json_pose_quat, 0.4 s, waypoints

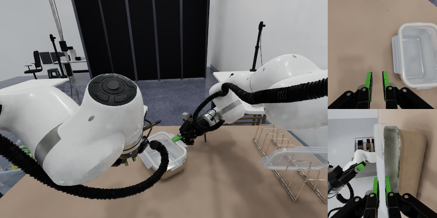R 540 -53 86, -54 83 -15, 9 -12 -99, 13. L 369 100 142, 50 15 -85, 53 -84 15, 23. Camera -35 -45 502, 91 6 -42, 4 -100 -6
{"right": {"position": [0.540, -0.053, 0.086], "rotation": [0.626, -0.725, -0.218, 0.185], "gripper": 0.013}, "left": {"position": [0.369, 0.100, 0.142], "rotation": [0.000, 0.920, 0.286, 0.270], "gripper": 0.023}}

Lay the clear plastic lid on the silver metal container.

{"right": {"position": [0.538, -0.052, 0.077], "rotation": [0.614, -0.736, -0.218, 0.181], "gripper": 0.000}, "left": {"position": [0.369, 0.100, 0.141], "rotation": [-0.001, 0.920, 0.285, 0.268]}}
